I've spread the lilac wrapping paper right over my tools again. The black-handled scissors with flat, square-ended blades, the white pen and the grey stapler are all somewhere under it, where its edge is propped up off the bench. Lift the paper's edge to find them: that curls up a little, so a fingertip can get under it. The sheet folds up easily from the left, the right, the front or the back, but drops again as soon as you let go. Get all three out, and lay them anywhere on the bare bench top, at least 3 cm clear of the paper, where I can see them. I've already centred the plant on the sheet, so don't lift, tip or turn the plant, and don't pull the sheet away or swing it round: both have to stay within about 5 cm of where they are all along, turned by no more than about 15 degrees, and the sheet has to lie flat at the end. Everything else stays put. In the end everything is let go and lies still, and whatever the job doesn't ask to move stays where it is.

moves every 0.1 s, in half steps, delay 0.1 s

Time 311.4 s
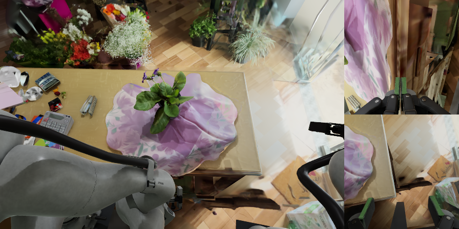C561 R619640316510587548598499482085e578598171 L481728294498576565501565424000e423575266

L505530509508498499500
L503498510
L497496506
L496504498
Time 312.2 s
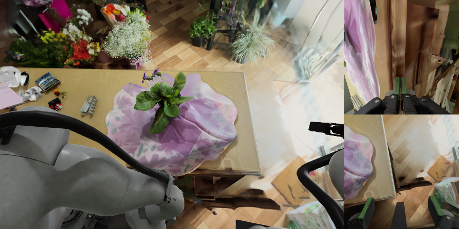C561 R619640316510587548598499482085e578598171 L482734295498571570502571429000e437580271

hold
hold
hold
hold
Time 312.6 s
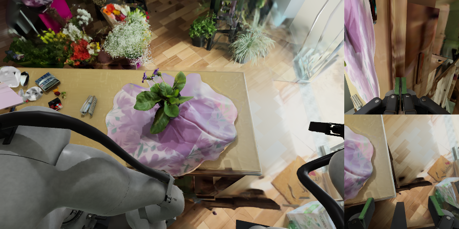C561 R619640316510587548598499482085e578598171 L482734295498571571502571429000e438581271

hold
L538498498
L577498497
L601498496
L593502495
L556498519
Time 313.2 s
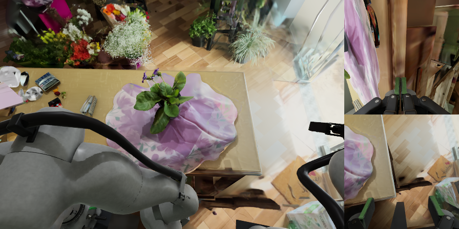C561 R619640316510587548598499482085e578598171 L497734295498571571502571429000e442584273

L523496543
L495466542502500500500
L499434524
L501406526514502500500
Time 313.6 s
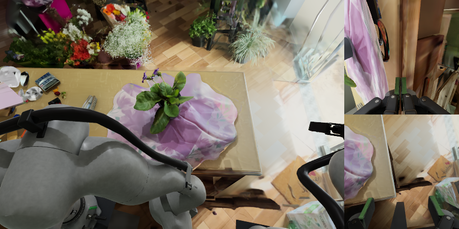C561 R619640316510587548598499482085e578598171 L502730302497570571502571430000e443584274

L495406546522500501500
L494424564524500503500
L498430568522500501500
L496436582520500500500
